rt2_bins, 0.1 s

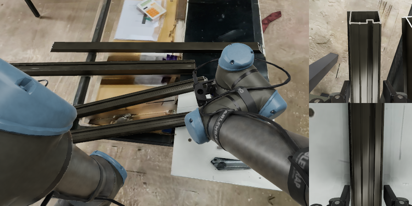R 428 -137 24, 0 -1 -100, 96 26 0, 51. L 256 496 23, 0 0 -100, 96 26 0, 51. Camera 75 -2 751, 45 11 -89, 12 -99 -6

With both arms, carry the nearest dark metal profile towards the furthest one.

0 129 128 128 128 128 128 180 128 128 128 128 128 128 178
